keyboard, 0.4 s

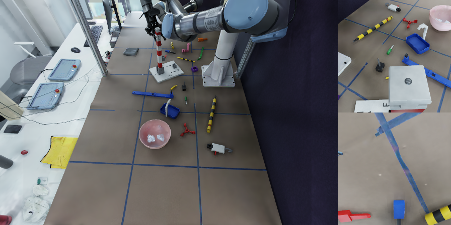R -71 936 1498, 45 86 -24, 47 0 88, 87. L -97 688 1157, 29 79 -55, -89 0 -46, 29. Camera 1016, -1 82 58, 100 2 0

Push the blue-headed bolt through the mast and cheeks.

L> x29
